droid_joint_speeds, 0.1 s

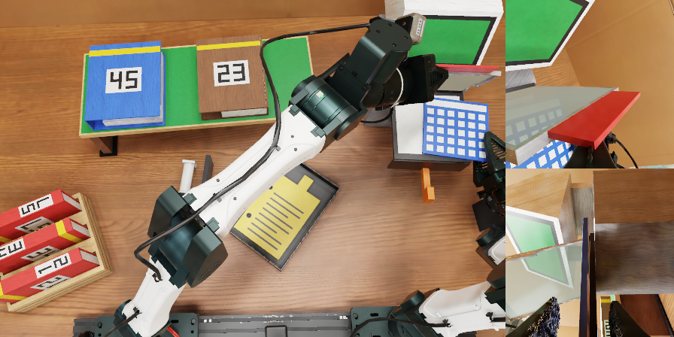R joints -52 98 23 75 -69 89, 313 -401 186, 96 28 0, 0 1 -100, 33. L joints -49 126 125 -21 20 -52, 370 -270 336, 31 -89 -34, -38 -45 81, 0. Camera 16 22 931, 34 1 -94, -3 -100 -2

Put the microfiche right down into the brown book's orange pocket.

[0.00, 0.00, 0.00, 0.00, 0.00, 0.00, 0.70, 0.00, 0.00, 0.00, 0.00, 0.00, 0.00, 1.00]
